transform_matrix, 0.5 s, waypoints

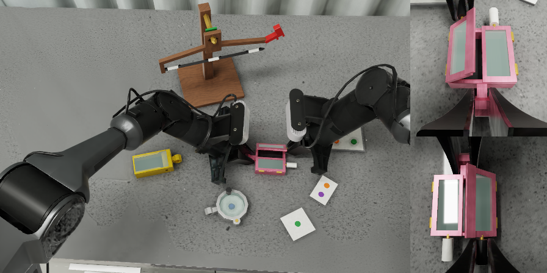R 338 -132 39, -3 47 -88, 100 -4 -5, 8. L 324 -34 18, -2 -69 -72, -100 5 -2, 12. Camera -1 -5 715, 46 7 -88, 6 -100 -4
right matrix: 0.062 0.998 -0.028 0.338 0.884 -0.042 0.466 -0.132 0.464 -0.053 -0.884 0.039; gripper: 0.008
left matrix: -0.044 -0.999 -0.021 0.324 -0.721 0.046 -0.692 -0.034 0.692 -0.015 -0.722 0.018; gripper: 0.012

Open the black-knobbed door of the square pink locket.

right matrix: 0.106 0.992 0.064 0.365 0.874 -0.123 0.469 -0.139 0.473 0.006 -0.881 0.042; gripper: 0.000
left matrix: -0.110 -0.990 -0.088 0.306 -0.732 0.140 -0.666 -0.034 0.672 -0.009 -0.740 0.009; gripper: 0.000
